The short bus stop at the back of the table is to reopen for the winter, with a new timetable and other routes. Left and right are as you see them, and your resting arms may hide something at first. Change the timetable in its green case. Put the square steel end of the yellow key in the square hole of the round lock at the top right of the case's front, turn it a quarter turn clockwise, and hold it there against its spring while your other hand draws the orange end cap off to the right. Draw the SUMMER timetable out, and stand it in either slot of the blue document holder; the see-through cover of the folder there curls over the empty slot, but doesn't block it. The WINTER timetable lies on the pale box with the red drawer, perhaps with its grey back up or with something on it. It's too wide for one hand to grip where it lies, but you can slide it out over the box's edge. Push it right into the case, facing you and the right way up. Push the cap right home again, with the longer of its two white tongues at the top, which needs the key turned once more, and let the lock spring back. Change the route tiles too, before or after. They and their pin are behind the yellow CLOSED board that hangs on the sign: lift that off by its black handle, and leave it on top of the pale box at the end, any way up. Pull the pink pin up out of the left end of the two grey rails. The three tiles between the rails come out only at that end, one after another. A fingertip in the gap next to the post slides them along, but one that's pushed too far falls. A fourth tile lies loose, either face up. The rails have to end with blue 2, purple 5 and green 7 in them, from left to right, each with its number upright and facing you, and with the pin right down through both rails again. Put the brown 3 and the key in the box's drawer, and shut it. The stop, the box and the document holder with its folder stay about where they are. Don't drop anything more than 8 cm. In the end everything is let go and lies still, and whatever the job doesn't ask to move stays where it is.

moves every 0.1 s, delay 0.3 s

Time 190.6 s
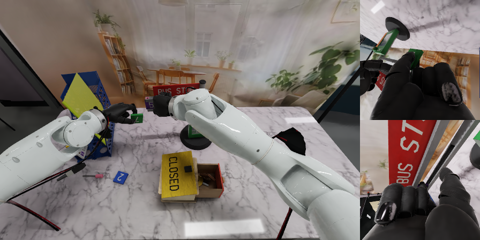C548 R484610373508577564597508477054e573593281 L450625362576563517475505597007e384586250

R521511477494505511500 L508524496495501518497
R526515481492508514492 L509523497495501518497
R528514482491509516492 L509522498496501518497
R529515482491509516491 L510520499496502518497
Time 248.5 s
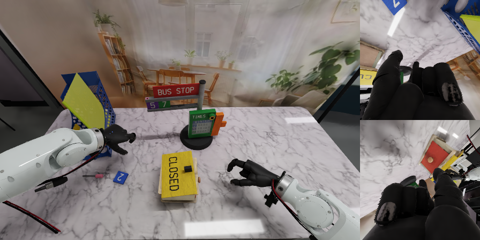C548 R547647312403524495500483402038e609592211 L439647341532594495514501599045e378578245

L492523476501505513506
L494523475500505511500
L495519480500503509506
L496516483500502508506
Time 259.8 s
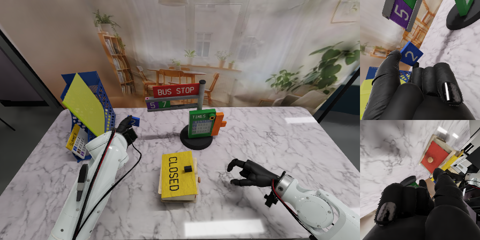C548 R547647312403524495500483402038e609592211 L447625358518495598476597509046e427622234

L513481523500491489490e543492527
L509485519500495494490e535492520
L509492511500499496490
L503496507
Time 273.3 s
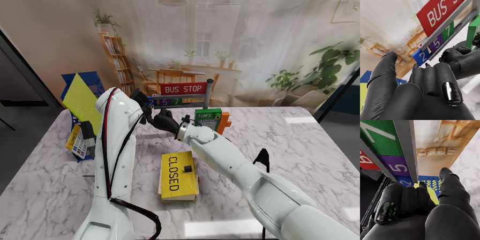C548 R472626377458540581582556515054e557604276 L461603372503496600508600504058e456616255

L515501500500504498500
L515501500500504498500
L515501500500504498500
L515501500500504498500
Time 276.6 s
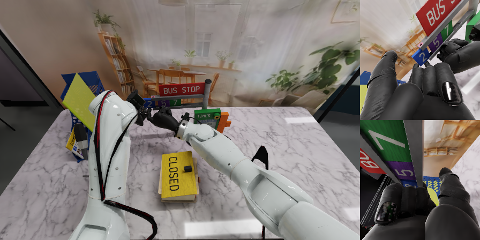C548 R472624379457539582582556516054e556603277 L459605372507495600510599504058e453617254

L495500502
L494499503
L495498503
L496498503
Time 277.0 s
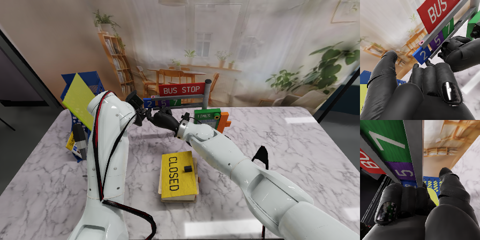C548 R472624379457539582582556516054e556603277 L457606372507495600510599504058e452617254

L498498502
hold
hold
hold
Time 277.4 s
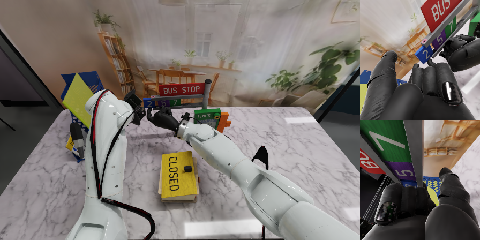C548 R472624379457539582582556516054e556603277 L456606373507495600510599504058e451616255

L500500501
R500501500 L501500502
L501500502
R499502500
R499502500
R499502500
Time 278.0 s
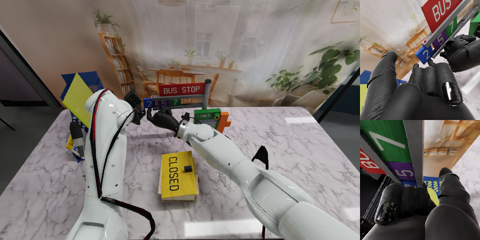C548 R472624379457539582582556516054e556603277 L456606373507495600510599504058e451616256

hold
R498501500
R498500500
hold
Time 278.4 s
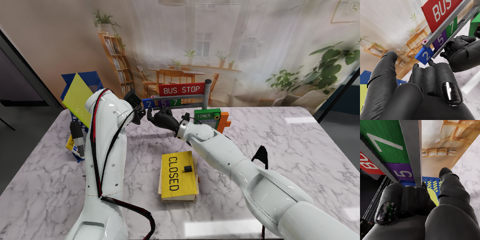C548 R472625379458539582582555516054e555603277 L456606374507495600510599504058e451616256

hold
hold
hold
hold
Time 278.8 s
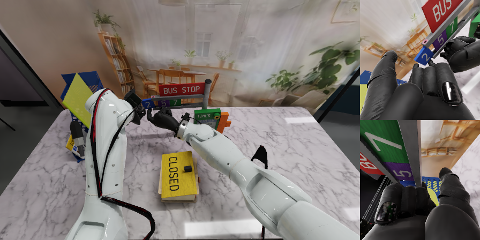C548 R472625379458539582582555516054e555602278 L456606374507495600510599504058e451616256

L501500500
L502499500
L504498500
L504498500
L504499500
L503500500
L503500500
L503500500
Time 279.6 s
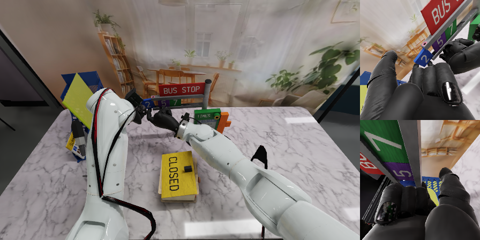C548 R472625380458539582582556516054e555602278 L457605374507495600510599504058e452616256

L503499500
L503499500
hold
hold
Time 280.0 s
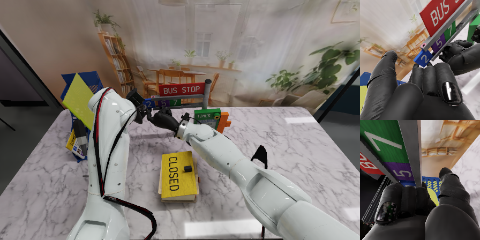C548 R472625380458539582582556516054e555602278 L458605374507495600510599504058e453616256

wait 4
L502500500
L504500500
L506499500
L507499500
L508499500
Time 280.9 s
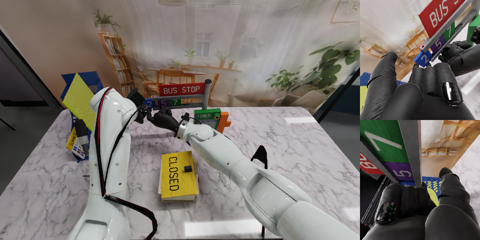C548 R472625380458539582582556516054e555602278 L459604374507495600510599504059e453616256

L508500500
L506500501
L505500501
L502500500
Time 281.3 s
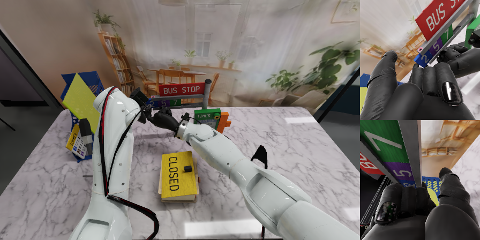C548 R472625380458539582582556516054e555602278 L461604374507495600510599504059e454615257

hold
hold
hold
R502502495499500500500
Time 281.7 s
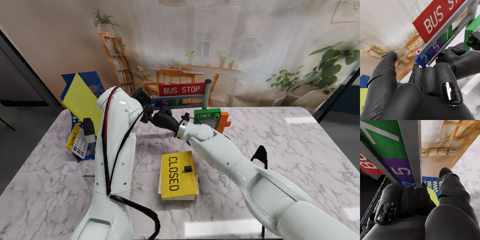C548 R472625380458539582582556516054e555602277 L463604374507495600510599504059e455615257

R504503490497500500500
R507505482494500500500
R509506477492500500500
R511504472491500502500
R513501471490500504500
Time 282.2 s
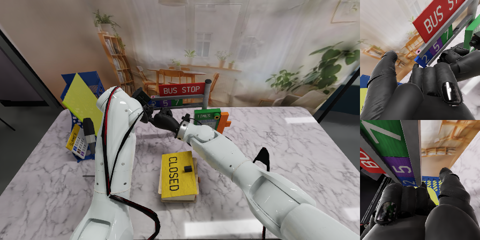C548 R473625377458541581582556514054e558604275 L463604374507495600510599504059e455615257

R516498469489501507500 L502500500
R519497467488502508500 L503500501
R514498474491501506500 L503500501
R515498476491501506500 L505500501
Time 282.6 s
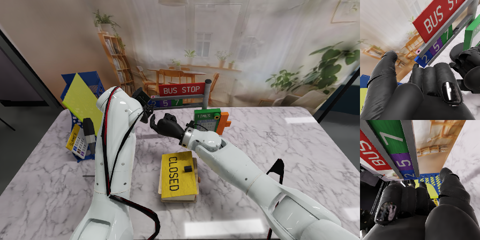C548 R478626367456550574580560506054e569608267 L463604374507495600510599504059e455615257

R520497474489502507500 L506499501
R517499479491502505500 L505499500
R518497482491502505500 L506499501
R521496484490502506500 L507500501
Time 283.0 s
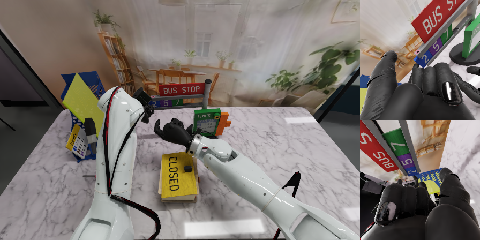C548 R483625358453556568574567496054e577611259 L464604374507495600510599504059e455615257

R521498487491502505500 L507500501
R517498489493501505500 L506500501
R515498491494501504500 L505499501
R513499493495501503500 L505499501
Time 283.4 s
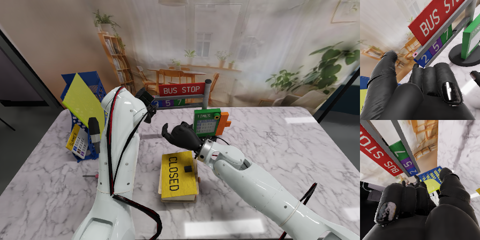C548 R493624350450562560568572483054e586610250 L466604374507495600510599504059e456615257

R510499494496501502500 L504499501
R508500495496501501500 L504500501
R507500496497501501500 L505499501
R507500496497501502500 L506499501
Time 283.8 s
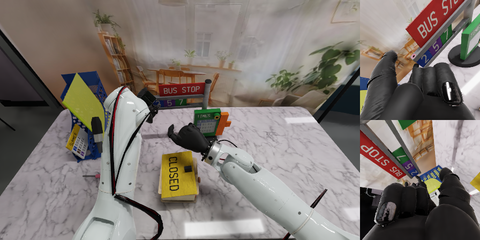C548 R498623347447564556563574476054e590609245 L468604375507495600510599504059e457615257

R507500496497500502500 L506499501
R504500497 L505500501
R502500499 L505499501
L504499501
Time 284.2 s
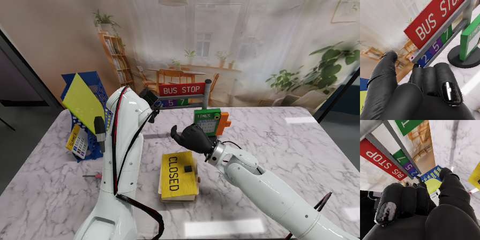C548 R501623345446565554561574472054e592609243 L469604375507495600510599504059e457614257

L503499501
hold
hold
hold
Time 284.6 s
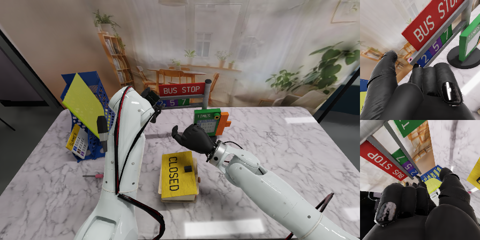C548 R501623345445565553561574472054e592608243 L470604375507495600510599504059e458614257

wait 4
R506503502500501497500 L494500496
R511506504500501495500 L489500492
R522511509500502491490 L483504488500501502500
R529514512500502488490 L480507487500503504500
R529513513501503489495 L481508489500503504500
R528513513501503489490 L485509492501505506500
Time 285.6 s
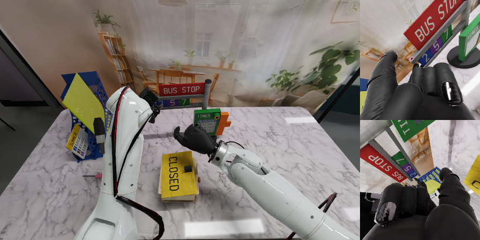C548 R504625346449568553564571471053e594607243 L469604373508495600510599505059e457615256

R530515513500502488490 L489510493501507508500
R533516514500502487500 L490512493501508509500
R522510510501502492500 L494508496501506506500
R521510509501501492492 L493508496500506507500
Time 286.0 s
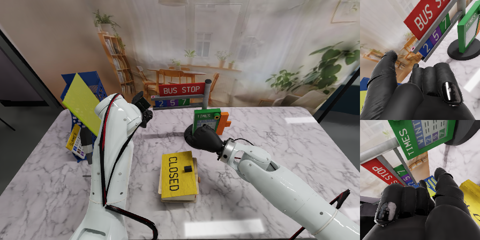C548 R515631350462575555574560469039e598604244 L463606370515494599503600505059e451618252

R526514510500501489492 L493509495501507508500
R534517513500502487500 L491511494502508509500e459501494
R522511509501501492500 L493509495501506507500e462499497
R522511508500500492491 L491508495501505508500
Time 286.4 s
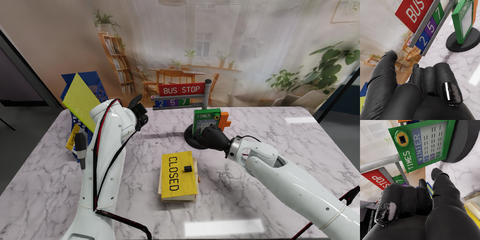C548 R525636354473579556581550468030e601601245 L461609368525495597494600507059e443619250

R526514510500500489491 L493508495501507508500
R534516513501501487500 L491511494501508510500e458492496
R522510508501500492500 L492508496501506507500e461491499
R522511508500499492493 L491508496501506508500
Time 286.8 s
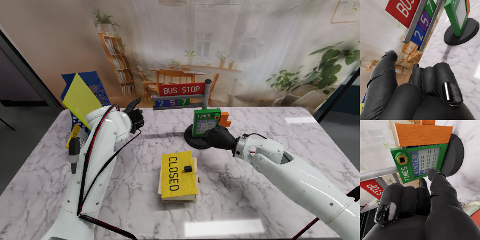C548 R535641358485581557587538468021e603598247 L459612366534496594485598510059e431619248

R527514510500499489493 L492508495501507508500
R535516513501500487500 L491510494501508510500e462485497
R522510508501500492500 L493508495501506507500e466484500
R522510508500499492500 L492507496501506508500
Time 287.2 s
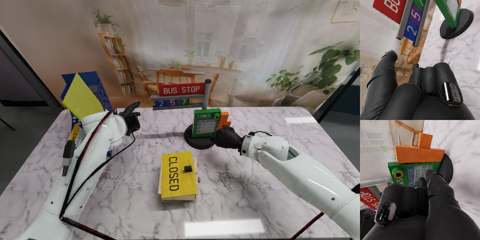C548 R545646362496582557591526469014e604596249 L456615365544498590476596514059e418616247

R527513510500498489500 L493507496501507508500
R534515512501499487500 L491509495502508510500
R522510508501499492500 L493507496501506507500e474482500
R521511509500499492495 L493509495500506507500e473479501
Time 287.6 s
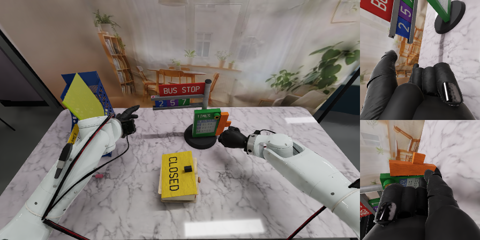C548 R555651365506581558595513471012e604594251 L454618363552502585468593518059e407611246

R526514513501499489495 L490509495502508509500
R529515515501499488500 L489510495502508510500
R515515522500499492500 L486514492501510512495
R502514530500500496500 L485517489502513514495
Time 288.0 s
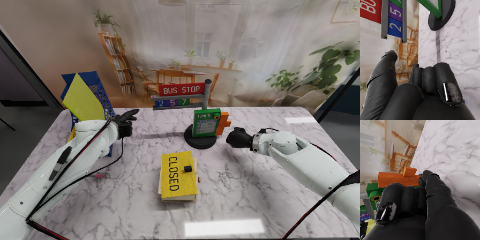C548 R566656369517579559596500473004e603593255 L452621361560506580461589523059e397604245

R494510527 L479520487502513515494
R496506520 L478522484501513515500
R499503511 L477524482500513515494
R499500505 L476525480500513514500
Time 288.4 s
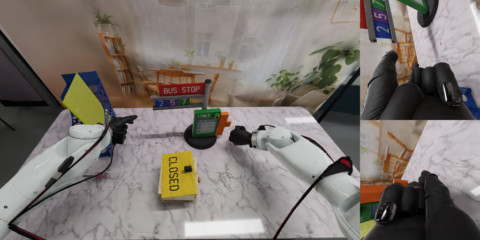C548 R570662378524577559596491474001e597594263 L448627358571514569451581533055e389596243

L483516487500507509500
L482516486500506508500
L482520481500510510500
L481520482499508509500
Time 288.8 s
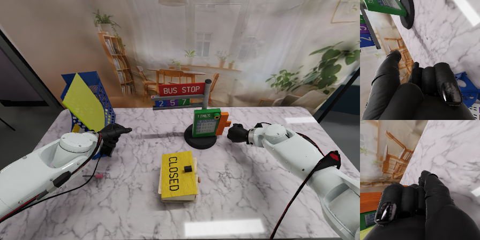C548 R570663381524577559596490473001e593594268 L440635351578527556444570544048e381586239

L480520482499509510492
L480522480500512512492
L483517485499507509500
L485515487499507509500
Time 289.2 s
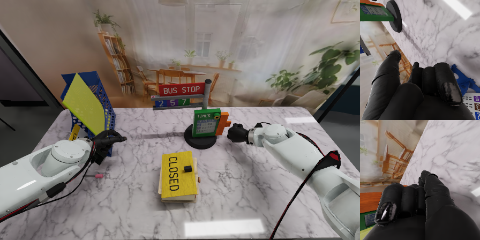C548 R570663382524577559596490473001e593594268 L435641345581536546442563551045e377580236

L485515486500512512500
L484516486500513514492
L486512489501512514492
L490507493502513514494
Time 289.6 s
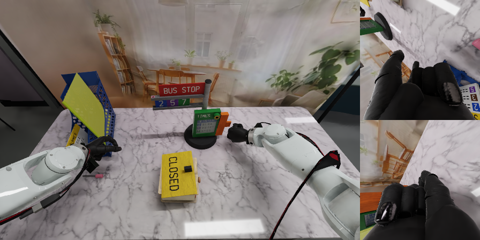C548 R570663382524577559596490473001e593594268 L429648339580548535441555560039e375576235

L492505495502513514500
L494503498502513513500
L496502498502513513500
L496501499502513514500
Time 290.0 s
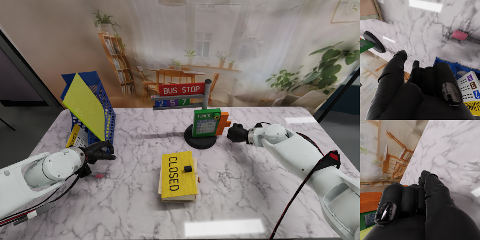C548 R570663382524577559596490473001e593594268 L424652335574564520444542572030e374573234

L497501498502513514500
L498501498502513513500
L497502498502513513500
L496503497502513513500
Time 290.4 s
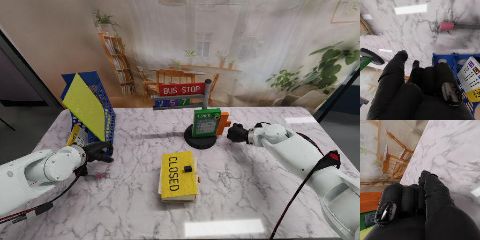C548 R570663382524577559596490473001e593594268 L422654333562578509452529583029e374572236

L496504496502513513500
L494506494502513513500
L492508493502513514500
L489511490501513514500
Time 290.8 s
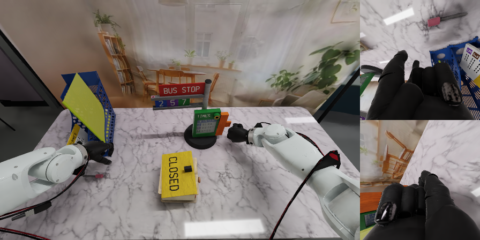C548 R570663382524577559596490473001e593594268 L420655332547588500464519591029e374571237

L489512489501513513500
L488513489501512513500
L488512490501510511500
L491509491501508508500
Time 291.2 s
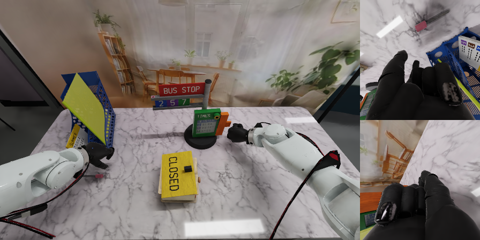C548 R570663382524577559596490473001e593594268 L417659329527596495480511597029e374571237

L492508493501506507500
L493508493500505506500
L495507494500505505500
L495506494500504505500
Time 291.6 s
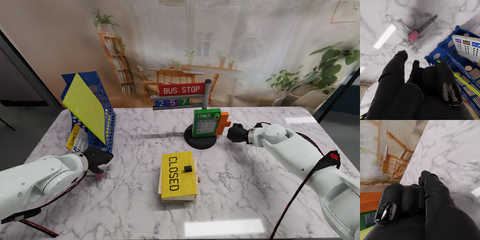C548 R570663382524577559596490473001e593594268 L413663326512599495492507599029e373570236

L495505495500503504500
L495505495500503504500
L495505495500504504500
L497504496500502502500
